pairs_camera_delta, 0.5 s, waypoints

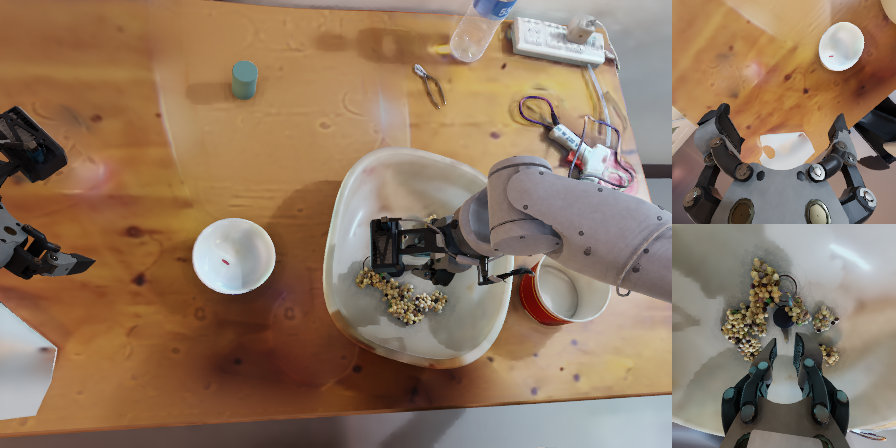R 122 58 919, -38 33 87, 0 -94 35, 23. L -318 -1 684, 22 -10 97, 74 66 -10, 121. Camera 874, 18 -35 -92

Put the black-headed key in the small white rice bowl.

R: position x=-5 y=+7 z=+19 rotation rx=-0.1 ry=-0.1 rz=+0.0 grip=+1 | L: position x=+0 y=+0 z=+0 rotation rx=+0.0 ry=-0.1 rz=+0.0
